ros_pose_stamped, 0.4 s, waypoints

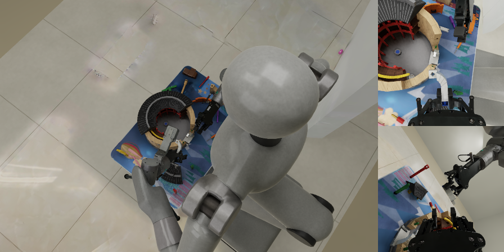R 224 -36 176, -7 98 -18, 48 19 86, 26. L 229 95 172, 1 -59 -81, -95 -27 18, 12. Camera 14 285 1431, 19 -23 -95, -78 -63 0
right_pose: {position: {x: 0.2235, y: -0.0362, z: 0.1761}, orientation: {x: -0.170, y: -0.749, z: -0.613, w: 0.185}}
right_gripper: {position: 0.0262}
left_pose: {position: {x: 0.2287, y: 0.0947, z: 0.1716}, orientation: {x: 0.774, y: -0.551, z: 0.185, w: 0.250}}
left_gripper: {position: 0.0117}

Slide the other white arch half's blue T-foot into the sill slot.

right_pose: {position: {x: 0.2469, y: 0.0287, z: 0.1850}, orientation: {x: 0.056, y: -0.813, z: -0.559, w: 0.153}}
right_gripper: {position: 0.0264}
left_pose: {position: {x: 0.2271, y: 0.0943, z: 0.1706}, orientation: {x: 0.774, y: -0.553, z: 0.183, w: 0.250}}
left_gripper: {position: 0.0000}
